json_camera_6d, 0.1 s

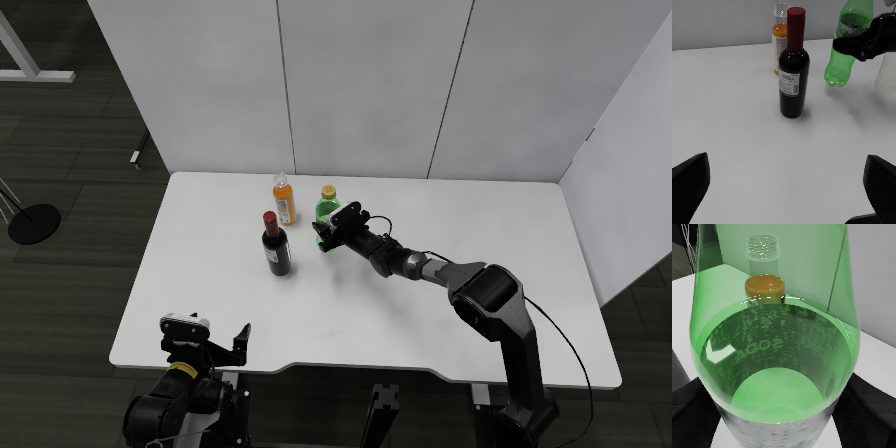R -22 -12 1063, -61 -38 69, 75 -55 37, 60. L -218 190 812, 19 -40 90, 98 16 -13, 99. Camera 1024, -1 -57 -82
{"right": {"position": [-0.022, -0.012, 1.063], "rotation": [-0.237, -0.745, -0.624, 0.752, -0.547, 0.367], "gripper": 0.060}, "left": {"position": [-0.218, 0.190, 0.812], "rotation": [0.095, -0.903, -0.419, 0.978, 0.163, -0.130], "gripper": 0.099}}

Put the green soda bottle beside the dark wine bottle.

{"right": {"position": [-0.043, 0.006, 1.062], "rotation": [-0.263, -0.745, -0.613, 0.723, -0.573, 0.386], "gripper": 0.041}, "left": {"position": [-0.218, 0.190, 0.812], "rotation": [0.094, -0.903, -0.419, 0.978, 0.163, -0.130], "gripper": 0.099}}
